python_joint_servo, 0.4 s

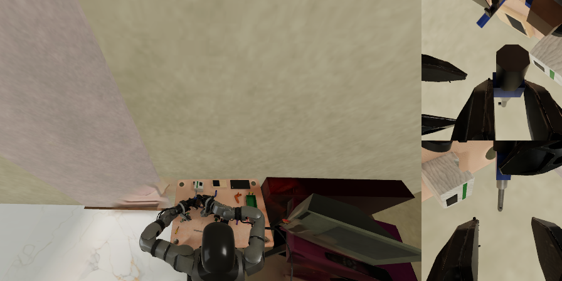R joints -81 -29 83 -8 -50 20 37, 331 97 155, 60 59 -54, -20 76 62, 40. L joints -50 82 -79 -2 66 4 30, 320 138 113, 62 -71 -33, 38 64 -66, 21. Camera -55 50 1145, 64 0 -77, 2 -100 2
right.servo_j([-1.411, -0.513, 1.456, -0.143, -0.879, 0.350, 0.642])
right.gripper.move(0.040)
left.servo_j([-0.880, 1.432, -1.372, -0.031, 1.144, 0.072, 0.527])
left.gripper.move(0.021)

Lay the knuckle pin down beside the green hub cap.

right.servo_j([-1.413, -0.486, 1.453, -0.082, -0.862, 0.327, 0.614])
right.gripper.move(0.021)
left.servo_j([-0.878, 1.433, -1.369, -0.032, 1.143, 0.073, 0.526])
left.gripper.move(0.000)
